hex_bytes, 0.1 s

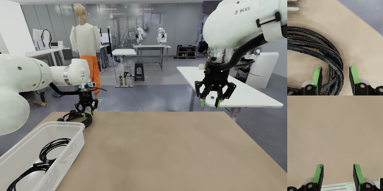R 264 263 467, 1 100 0, 99 -1 -15, 44. L -349 480 717, 1 99 -10, 79 6 61, 41. Camera 507, 0 43 90, 100 0 0

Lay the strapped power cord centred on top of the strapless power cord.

80080080080080080077C7F27FA77980080080083F
